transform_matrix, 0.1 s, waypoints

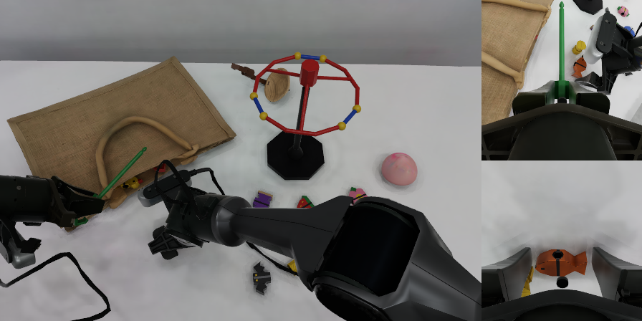R 285 118 14, 28 16 -95, -51 86 -1, 69. L 282 261 133, 30 -62 -73, -61 -71 35, 18. Camera 4 1 698, 54 4 -84, 3 -100 -2
right matrix: -0.811 -0.514 0.281 0.285 -0.488 0.858 0.160 0.118 -0.323 -0.008 -0.946 0.014; gripper: 0.069
left matrix: 0.735 -0.607 0.303 0.282 -0.336 -0.713 -0.615 0.261 0.590 0.350 -0.728 0.133; gripper: 0.018

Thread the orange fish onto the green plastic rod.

right matrix: -0.806 -0.512 0.297 0.289 -0.482 0.859 0.174 0.120 -0.345 -0.003 -0.939 0.016; gripper: 0.070
left matrix: 0.738 -0.603 0.302 0.282 -0.333 -0.715 -0.615 0.260 0.587 0.353 -0.729 0.132; gripper: 0.001
